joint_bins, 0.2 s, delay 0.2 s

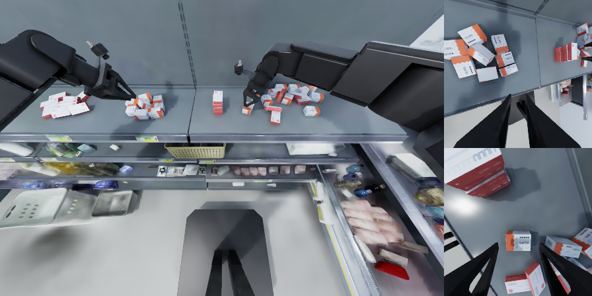R joints -76 26 85 -68 -76 22 68, 665 -94 60, 12 25 -96, 90 -44 0, 70. L joints 49 -62 -42 98 94 21 -73, 578 331 139, 32 -42 -85, -14 -91 39, 24. Torso joints 17. Base. Camera 216 24 409, 51 0 -86, 0 -100 0

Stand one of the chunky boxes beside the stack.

132 128 130 131 131 129 124 182 128 128 128 128 128 128 128 62 128 128 128 128
